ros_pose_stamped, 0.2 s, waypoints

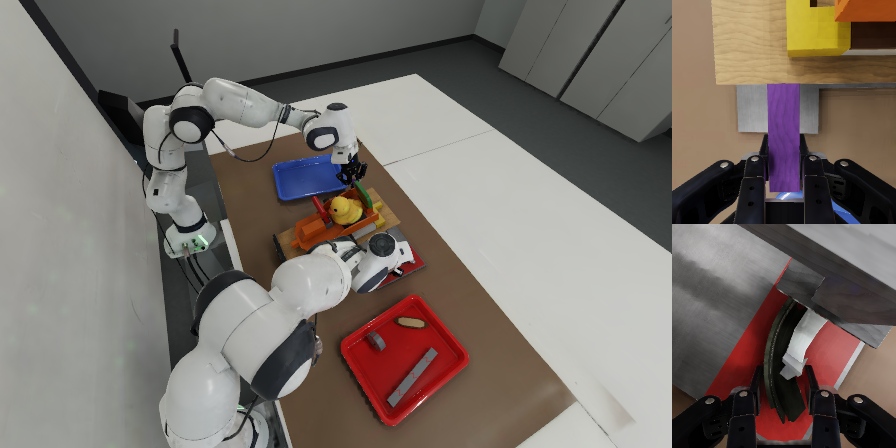R 623 -157 28, 29 19 -94, 55 -84 0, 38. L 674 190 133, 16 -20 -97, -99 -1 -16, 25. Camera 245 -528 951, 26 55 -79, 90 -43 0
right_pose: {position: {x: 0.6235, y: -0.1571, z: 0.0277}, orientation: {x: -0.944, y: -0.280, z: -0.169, w: 0.050}}
right_gripper: {position: 0.0378}
left_pose: {position: {x: 0.6735, y: 0.1903, z: 0.1328}, orientation: {x: 0.699, y: -0.704, z: 0.127, w: 0.013}}
left_gripper: {position: 0.0255}

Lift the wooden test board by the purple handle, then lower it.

right_pose: {position: {x: 0.6224, y: -0.1577, z: 0.0245}, orientation: {x: -0.944, y: -0.280, z: -0.168, w: 0.050}}
right_gripper: {position: 0.0521}
left_pose: {position: {x: 0.6761, y: 0.1904, z: 0.1211}, orientation: {x: 0.701, y: -0.703, z: 0.118, w: 0.026}}
left_gripper: {position: 0.0004}
